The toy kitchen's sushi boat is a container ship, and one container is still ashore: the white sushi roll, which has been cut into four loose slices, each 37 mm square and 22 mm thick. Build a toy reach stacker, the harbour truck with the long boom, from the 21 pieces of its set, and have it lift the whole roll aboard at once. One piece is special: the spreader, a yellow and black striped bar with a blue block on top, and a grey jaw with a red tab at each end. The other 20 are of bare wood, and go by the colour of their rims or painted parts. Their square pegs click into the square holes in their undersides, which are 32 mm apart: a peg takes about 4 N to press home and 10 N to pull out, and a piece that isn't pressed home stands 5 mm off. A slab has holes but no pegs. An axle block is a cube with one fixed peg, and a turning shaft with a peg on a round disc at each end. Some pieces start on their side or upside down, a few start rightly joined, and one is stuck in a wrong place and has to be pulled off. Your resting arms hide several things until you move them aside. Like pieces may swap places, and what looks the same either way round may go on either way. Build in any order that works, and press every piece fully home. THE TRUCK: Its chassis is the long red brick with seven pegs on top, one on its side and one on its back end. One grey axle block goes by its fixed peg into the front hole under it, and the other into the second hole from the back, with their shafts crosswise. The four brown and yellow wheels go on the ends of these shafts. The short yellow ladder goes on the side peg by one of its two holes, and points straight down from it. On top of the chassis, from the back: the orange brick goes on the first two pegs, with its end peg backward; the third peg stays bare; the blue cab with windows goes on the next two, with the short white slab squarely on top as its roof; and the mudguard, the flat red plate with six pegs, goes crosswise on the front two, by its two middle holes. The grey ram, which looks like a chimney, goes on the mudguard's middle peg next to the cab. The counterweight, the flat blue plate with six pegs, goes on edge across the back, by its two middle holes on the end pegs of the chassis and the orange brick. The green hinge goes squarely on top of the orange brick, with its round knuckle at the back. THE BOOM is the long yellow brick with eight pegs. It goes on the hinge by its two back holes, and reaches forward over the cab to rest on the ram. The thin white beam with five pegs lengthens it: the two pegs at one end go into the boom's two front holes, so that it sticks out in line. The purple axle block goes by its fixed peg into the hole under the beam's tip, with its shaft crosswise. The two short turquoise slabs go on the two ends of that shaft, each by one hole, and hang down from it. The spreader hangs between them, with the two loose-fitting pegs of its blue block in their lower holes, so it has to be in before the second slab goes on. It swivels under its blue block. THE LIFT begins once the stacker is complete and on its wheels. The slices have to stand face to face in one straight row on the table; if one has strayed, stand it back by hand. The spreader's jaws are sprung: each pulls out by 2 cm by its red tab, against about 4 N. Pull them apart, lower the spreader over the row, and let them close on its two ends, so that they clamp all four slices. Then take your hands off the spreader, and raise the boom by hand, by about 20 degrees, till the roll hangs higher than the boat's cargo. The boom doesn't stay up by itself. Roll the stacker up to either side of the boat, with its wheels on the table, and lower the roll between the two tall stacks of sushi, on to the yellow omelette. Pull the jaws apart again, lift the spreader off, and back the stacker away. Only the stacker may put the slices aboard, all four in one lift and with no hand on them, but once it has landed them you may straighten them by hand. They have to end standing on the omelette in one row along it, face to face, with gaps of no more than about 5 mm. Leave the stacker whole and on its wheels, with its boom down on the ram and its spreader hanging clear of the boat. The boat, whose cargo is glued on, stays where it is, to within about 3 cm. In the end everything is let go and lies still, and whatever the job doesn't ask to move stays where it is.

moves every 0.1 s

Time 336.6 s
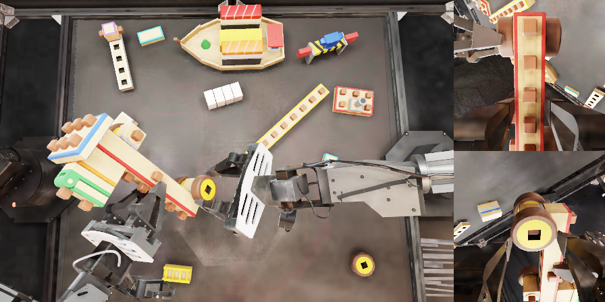C582 R493633249424564497472462412051 L475622252542555572577437503031

R502498500501499500509 L502499500
R501499500501500500507
hold
L499502500
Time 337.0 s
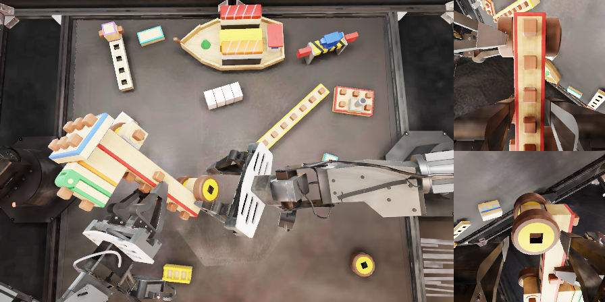C582 R493633249424564498471463412058 L476622252544554572576435502031

L499502500
R502499499
R501499499
R501499499
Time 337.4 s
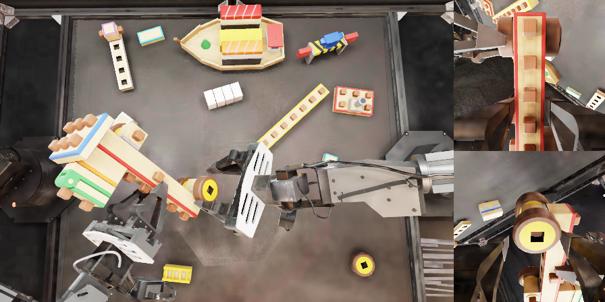C582 R493633250424565498471463412058 L476622251543554572576436503031

R501499499
R501499499
R501499499
R501499499
R501499499
R508493499
R514488499
R526486496500498498500
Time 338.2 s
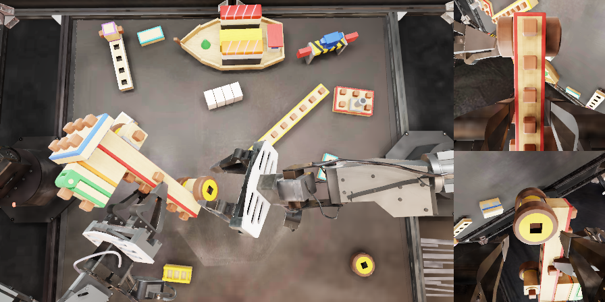C582 R496630250424564498471463412058 L476622251543555572577436503031

R535486493501496497500
R526491493501497498500
R527501489501496497500
R531510484501494494500
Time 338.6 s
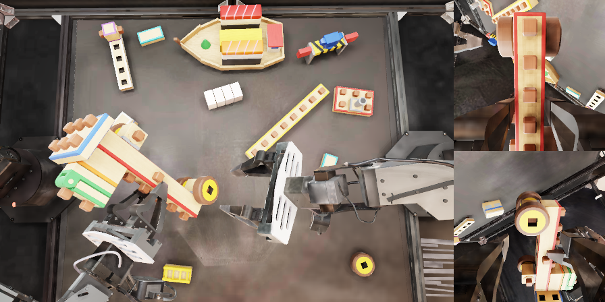C582 R506627247425566496474465410058 L476622251543555572577436503031

R537512480502492493500
R538514479502491493500
R538516480503491492500
R537517480503491492500
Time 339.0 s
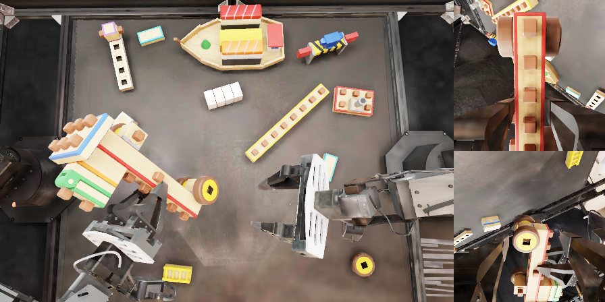C582 R518630241431572490480469407058 L476622251543555572577436503031

R537519479503490491500
R537520479504489490500
R537520480504489490500
R537520480505488490500
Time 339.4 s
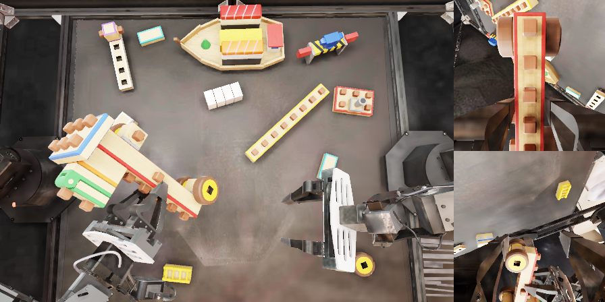C582 R531634234440578485490474404058 L476622251543555572577436503031

R538521480505488490500
R538521480506488490500
R538521480506488490500
R538521480507488491500
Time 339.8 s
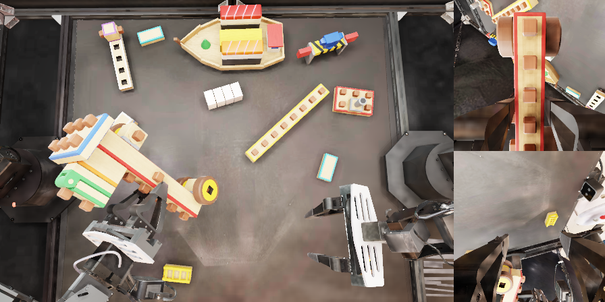C582 R543639227450585483501480402058 L476622251543555572577436503031

R537521481507488491500
R537521482508488491500
R538521482508489491500
R538521483508489491500
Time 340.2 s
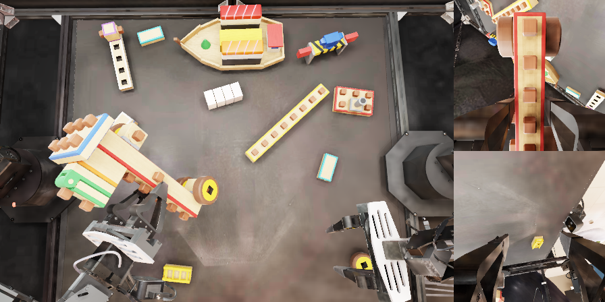C582 R556644220459590483514487402058 L476622251543555572577436503031

R538521483508489492500
R537521483508490492500
R537521483508490493500
R537522484508491493500
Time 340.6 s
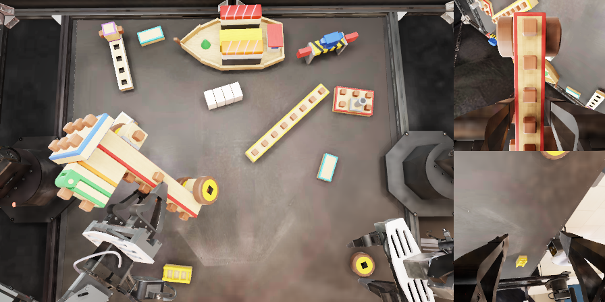C582 R568648213467593484525493403058 L476622251543555572577436503031

R537524485508492494500
R535524486508492494500
R524519492507494496500
R519520495506496496500
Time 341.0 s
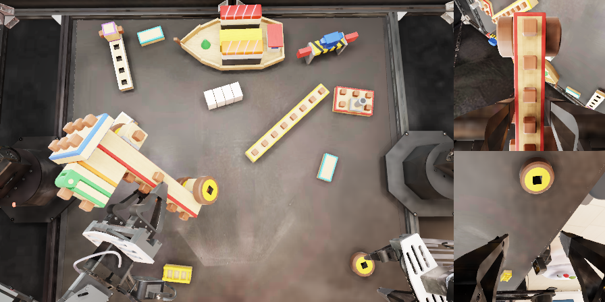C582 R579653207472595487532496405058 L476622251543555572577436503031

R517522497505497497500
R517523497505497497500
R515520498505497497500
R511517500505497498500
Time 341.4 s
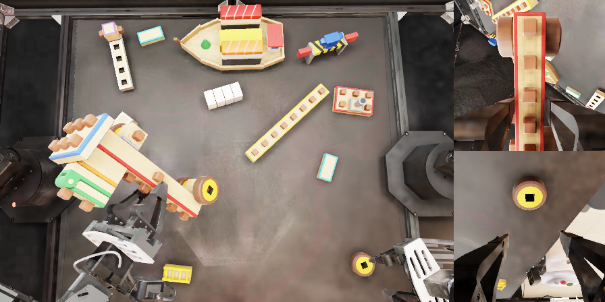C582 R583658205474596488535498406058 L476622251543555572577436503031

R506516503504499498500
R504516504503499498500
R503516504503500498500
R502516504503500499500
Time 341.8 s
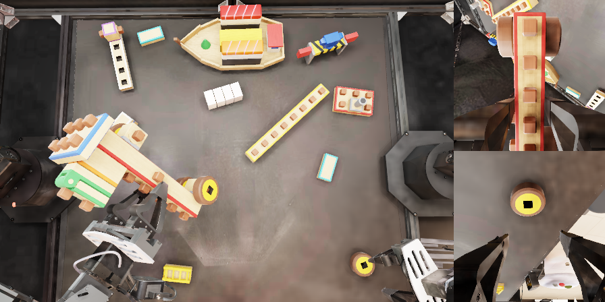C582 R584661205475596489536498407058 L476622251543555572577436503031

R502517505503500499500
R502517505503500498500
R503513505503499498500
R503510505503500498500
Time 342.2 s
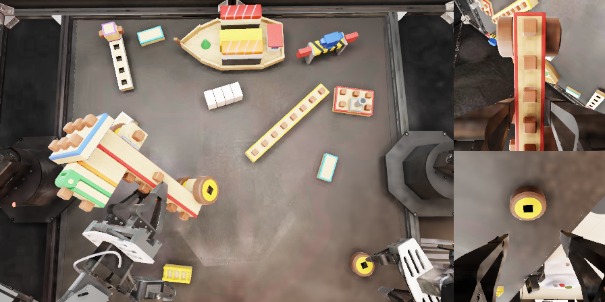C582 R584663205475596489536498407058 L476622251543555572577436503031

R502509506503500499500
R502509506503500499500
R503508506503500498500
R503508505503500498500
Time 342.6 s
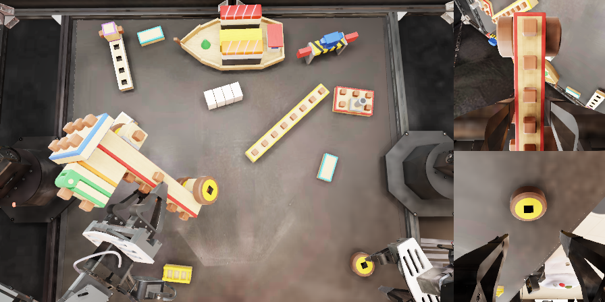C582 R584663205474596489536498407058 L476622251543555572577436503031

R502508505503500498500
R502508505503500498500
R502507505503500499500
R502507505503500499500
R502507505503500498500
R502507505503500498500
R503508505503500498500
R502508505503500499500
R502507505503499499500
R503507505503499498500
R503507505503500498500
R502507505503500499500
R502507505503500499500
R502507505503500499500
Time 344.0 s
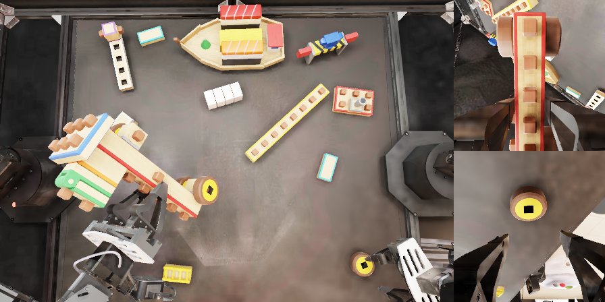C582 R584663205474596489535498407058 L476622251543555572577436503031

R503507505503500498500
R503507505503500498500
R503507505503499498500
R502507505503499498500
R502507505503499499500
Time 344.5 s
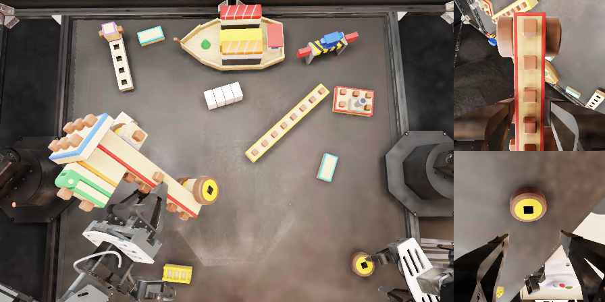C582 R584663205475596489536498407058 L476622251543555572577436503031

R502507505503500499500
R502507505503500499500
R502507505503500498500
R502507505503500498500
R502507505503500498500
R502507505503500499500
R502507505503500499500
